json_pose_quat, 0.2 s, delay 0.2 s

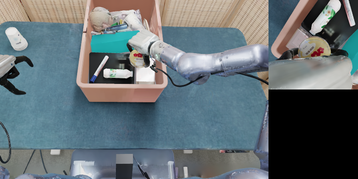R 471 -48 227, -1 2 -100, 76 65 1, 73, tips -1 85 131, -10 145 143, -21 77 98, -34 85 78, -49 82 69. L 341 332 259, 11 -43 -90, 98 -8 16, 89, tips -11 74 138, -1 150 141, 12 80 93, 28 85 80, 45 83 72. Camera 2 7 845, 47 -5 -88, 1 -100 6
{"right": {"position": [0.471, -0.048, 0.227], "rotation": [0.008, -0.420, -0.907, -0.008], "gripper": 0.073, "thumb": [-0.001, 0.085, 0.131], "index": [-0.010, 0.145, 0.143], "middle": [-0.021, 0.077, 0.098], "ring": [-0.034, 0.085, 0.078], "little": [-0.049, 0.082, 0.069]}, "left": {"position": [0.341, 0.332, 0.259], "rotation": [0.202, 0.726, 0.649, -0.106], "gripper": 0.089, "thumb": [-0.011, 0.074, 0.138], "index": [-0.001, 0.150, 0.141], "middle": [0.012, 0.080, 0.093], "ring": [0.028, 0.085, 0.080], "little": [0.045, 0.083, 0.072]}}

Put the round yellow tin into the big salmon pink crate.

{"right": {"position": [0.502, 0.004, 0.211], "rotation": [0.002, -0.400, -0.916, -0.003], "gripper": 0.029}, "left": {"gripper": 0.096}}
